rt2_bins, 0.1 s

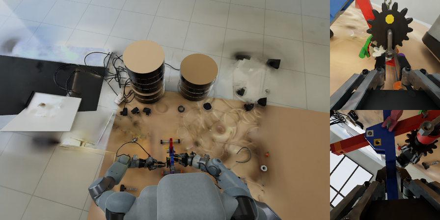R 281 1 222, 31 86 -40, -80 1 -60, 18. L 247 53 83, -9 -97 -22, -95 1 31, 16. Camera 66 52 1517, 40 -2 -92, -5 -100 0

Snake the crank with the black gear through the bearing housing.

0 128 128 128 128 128 128 255 128 126 128 128 128 128 255
